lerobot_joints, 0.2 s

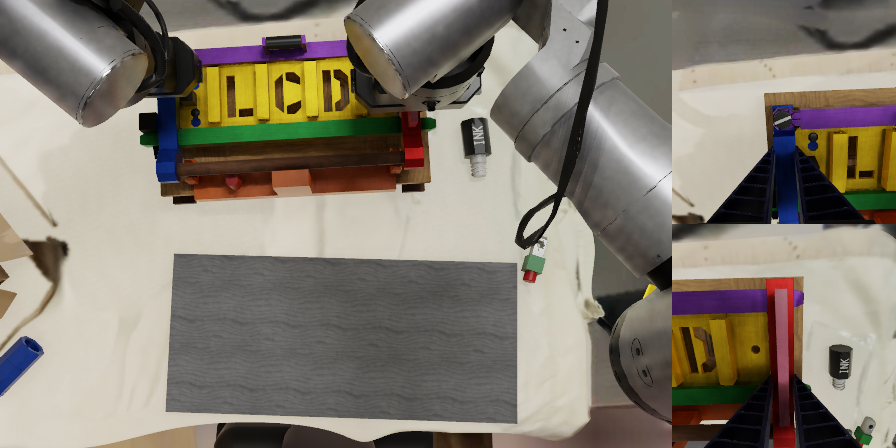R joints -88 -22 78 -40 -85 74 -54, 501 -98 94, 12 -4 -99, 5 -100 5, 21. L joints -80 43 -81 -60 84 59 48, 529 178 82, 26 -4 -97, 4 -100 5, 21. Camera 304 1 749, 10 -3 -100, 0 -100 3
{"right_j1.pos": -88.4, "right_j2.pos": -22.2, "right_j3.pos": 78.1, "right_j4.pos": -40.4, "right_j5.pos": -84.6, "right_j6.pos": 74.4, "right_j7.pos": -53.8, "right_grip.pos": 20, "left_j1.pos": -80.4, "left_j2.pos": 42.9, "left_j3.pos": -81.4, "left_j4.pos": -59.6, "left_j5.pos": 83.5, "left_j6.pos": 59.0, "left_j7.pos": 48.0, "left_grip.pos": 20}

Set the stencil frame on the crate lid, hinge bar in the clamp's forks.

{"right_j1.pos": -88.3, "right_j2.pos": -22.2, "right_j3.pos": 78.2, "right_j4.pos": -40.0, "right_j5.pos": -84.3, "right_j6.pos": 73.8, "right_j7.pos": -53.9, "right_grip.pos": 0, "left_j1.pos": -80.4, "left_j2.pos": 42.7, "left_j3.pos": -81.4, "left_j4.pos": -59.1, "left_j5.pos": 83.2, "left_j6.pos": 58.6, "left_j7.pos": 48.0, "left_grip.pos": 0}
